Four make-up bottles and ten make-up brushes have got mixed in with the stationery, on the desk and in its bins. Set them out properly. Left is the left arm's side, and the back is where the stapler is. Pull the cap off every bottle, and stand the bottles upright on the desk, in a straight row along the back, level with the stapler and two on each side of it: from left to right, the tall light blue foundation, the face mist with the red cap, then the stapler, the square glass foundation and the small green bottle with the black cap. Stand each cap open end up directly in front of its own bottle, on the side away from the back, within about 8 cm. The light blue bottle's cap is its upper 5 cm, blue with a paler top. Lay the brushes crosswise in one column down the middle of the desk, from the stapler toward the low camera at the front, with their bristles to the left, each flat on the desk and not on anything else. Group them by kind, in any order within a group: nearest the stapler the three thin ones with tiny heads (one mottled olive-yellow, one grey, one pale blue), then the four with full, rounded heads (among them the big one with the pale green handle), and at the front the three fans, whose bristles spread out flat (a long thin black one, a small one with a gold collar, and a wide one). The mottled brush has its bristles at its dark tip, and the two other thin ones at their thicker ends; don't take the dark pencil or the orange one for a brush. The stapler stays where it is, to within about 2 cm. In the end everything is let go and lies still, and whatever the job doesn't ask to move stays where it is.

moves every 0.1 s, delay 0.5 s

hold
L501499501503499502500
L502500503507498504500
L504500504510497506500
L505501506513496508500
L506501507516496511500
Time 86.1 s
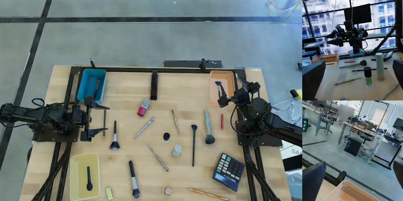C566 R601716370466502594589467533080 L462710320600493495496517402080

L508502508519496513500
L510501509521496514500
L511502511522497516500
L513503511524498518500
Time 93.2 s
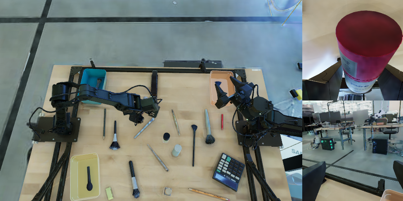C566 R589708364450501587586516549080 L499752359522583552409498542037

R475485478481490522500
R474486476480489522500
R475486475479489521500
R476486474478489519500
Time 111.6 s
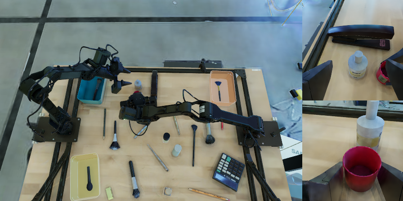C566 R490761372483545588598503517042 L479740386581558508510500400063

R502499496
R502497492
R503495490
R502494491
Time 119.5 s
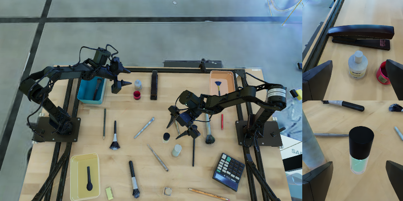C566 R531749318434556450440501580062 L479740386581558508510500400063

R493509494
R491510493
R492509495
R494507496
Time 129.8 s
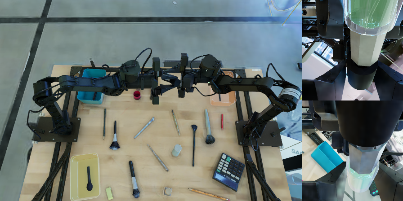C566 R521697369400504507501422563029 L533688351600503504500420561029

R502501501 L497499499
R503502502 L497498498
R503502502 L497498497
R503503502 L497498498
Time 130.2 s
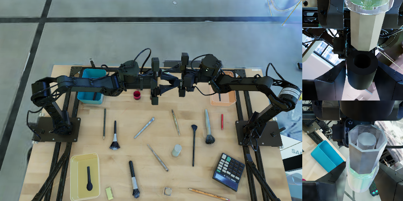C566 R522698370400504507501422563029 L532687350600503504500420561029

R503502501 L497498498
R503502502 L497498498
R503502502 L497499498
R502501501 L498499499
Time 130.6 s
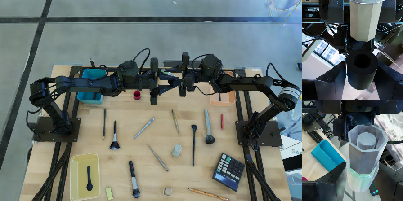C566 R523699371400504507501422563029 L531686350600503504500420561029

L499500500517500501490
L499500499533500502490
L500500500542500502490
L500501499541501503490
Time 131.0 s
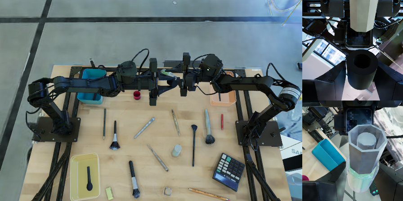C566 R524699371400504507501423563029 L530686349600503504500420561029

L500499500541501503490
L500500500541501503490
L500499499525500501490
L500499500508500500490
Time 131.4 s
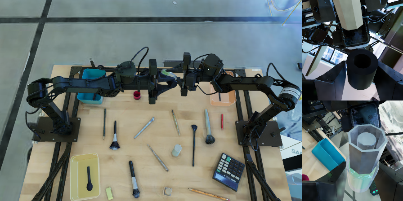C566 R524699372400504507501422563029 L529686349600503504501406535029

hold
hold
hold
hold
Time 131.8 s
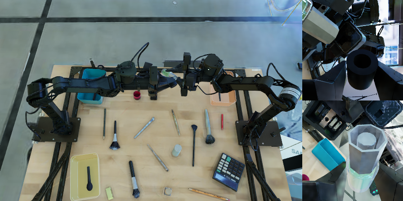C566 R524699372400504507501423563029 L529686349600503503504402481029

hold
hold
hold
hold
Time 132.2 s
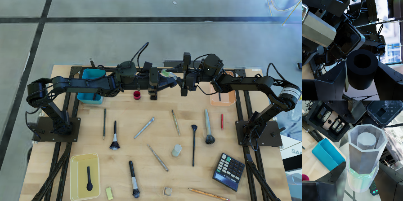C566 R524699372400504507501423563029 L529686349600503504504402479029

R503513507495502496490
R515545525481507487490
R533584541463515478490
R551607544449521474490
R563606533446525476490
R561587518452524481490
R542555505468516488490
R518522500487507495490
R503504499497501499490
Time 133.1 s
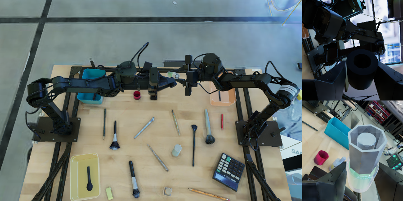C566 R534722382405527516499448586029 L529686349600503503504402479029

hold
hold
hold
hold
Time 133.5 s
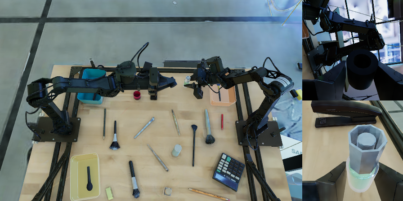C566 R555752388419557517521500598029 L529686349600503503504402479029

R500507499
R501513500
R500515500
R500510500
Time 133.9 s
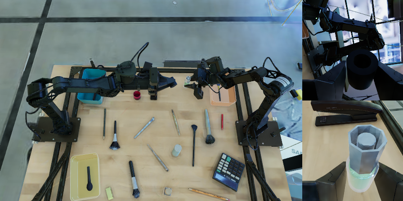C566 R555752388419557516521501598029 L529686349600503503504402479029

R500507500
R500507500
R500505500500500500514
R500501500500500500514
R500500499500500500512
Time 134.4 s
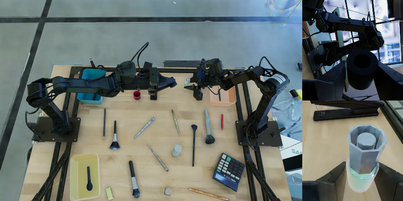C566 R555756388420557516521501598029 L529686349600503503504402479029

hold
hold
hold
hold
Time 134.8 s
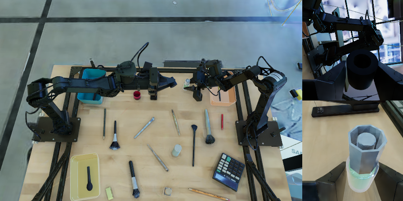C566 R555758388420557516521501598035 L529686349600503503504402479029

R505497500
R510493499
R512491498
R511494497
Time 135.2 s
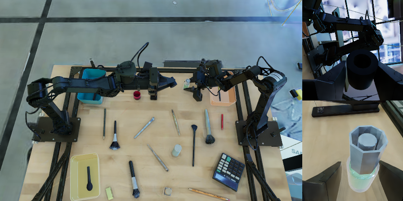C566 R555758388419557516521501598041 L529686349600503503504402479029

R509492497500500500521
R509489498500500500521
R507490498500500500513
R507490498
R508489498
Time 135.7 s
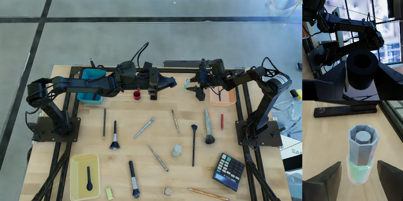C566 R559756387420557517521501598041 L529686349600503503504402479029

R508491498
R504495499
R501499499
hold
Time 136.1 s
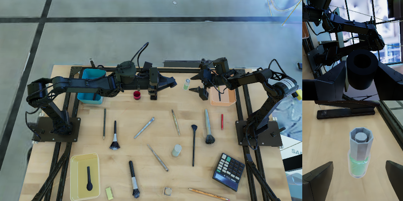C566 R562752386420557517521501598062 L529686349600503503504402479029

hold
hold
hold
hold
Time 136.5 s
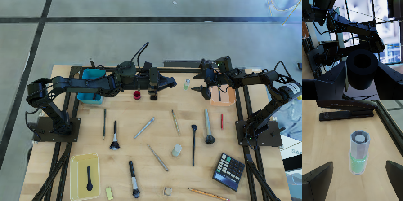C566 R564749386420557517521501598062 L529686349600503503504402479029

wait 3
R499493502501501501500
R497475509502506504500
R494453515504512508500
R493441516504515511500
R495443512504513511500
R498459507503509508500
R500482502501504504500
R500497500
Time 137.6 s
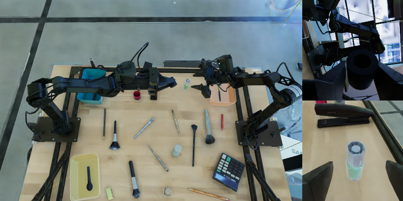C566 R563743388419554522526499597062 L529686349600503503504402479029

hold
hold
hold
hold
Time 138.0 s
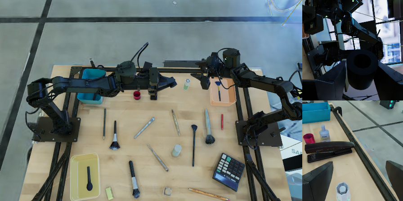C566 R562724392417542538541499591062 L529686349600503503504402479029

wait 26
L509509506504497503490
L519517512508493506490
L523523517510491508490
L522524516510491509490
L521525515511492509490
L520526515511492509490
L519527514511492510490
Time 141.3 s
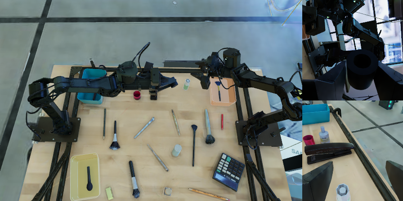C566 R562724392417542538541499591062 L532688350600505506506403476029

L518528514511492511490
L517530514511493511490
L516531513511493511490
L514532513511493512490
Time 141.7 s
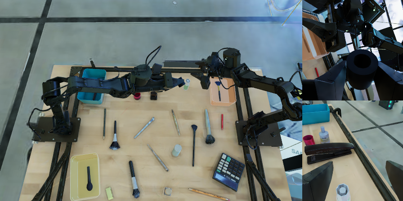C566 R562724392417542538541499591062 L540698356597515518521410463029

L513531512512493512490
L511532511512494513490
L510533511512495514490
L509534510512495514490
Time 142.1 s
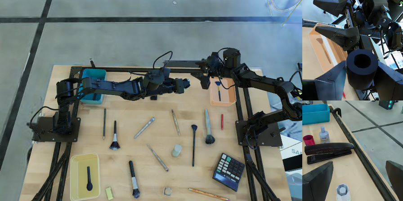C566 R562724392417542538541499591062 L548710361592525531537421452029

L508535509512495514490
L506535508513495515490
L505534508513495515490
L504534507512496515490
